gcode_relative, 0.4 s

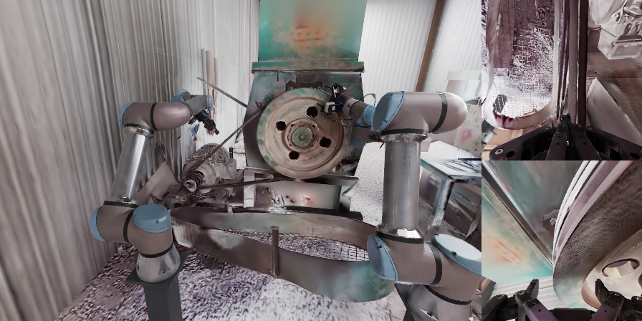R 701 -151 1080, 76 61 22, -3 38 -93, 87. L 754 438 849, 6 -68 -74, 100 1 7, 0. Camera -612 29 1160, 93 18 -33, 19 -98 0

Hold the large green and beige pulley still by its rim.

T1 G91 G1 X-0.1 Y0.1 Z0.2 A0.0 B0.0 C0.0 S47.6
T2 G91 G1 X0.0 Y0.0 Z0.0 A0.0 B0.0 C0.0 S0.3
